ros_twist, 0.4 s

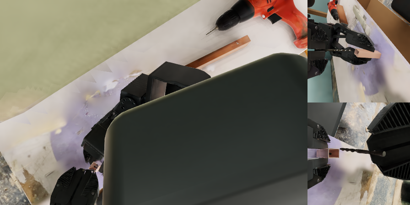R 182 157 34, -23 67 -71, 94 34 1, 16. L 169 175 162, 55 -62 -56, 71 70 -8, 4. Camera 121 39 824, 14 -9 -99, -55 -84 0

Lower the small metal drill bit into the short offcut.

right_twist: {linear: {x: 0.000, y: 0.000, z: 0.000}, angular: {x: 0.00, y: 0.00, z: 0.00}}
right_gripper: {position: 0.000}
left_twist: {linear: {x: -0.004, y: -0.004, z: 0.000}, angular: {x: 0.07, y: -0.12, z: -0.06}}
left_gripper: {position: 0.000}
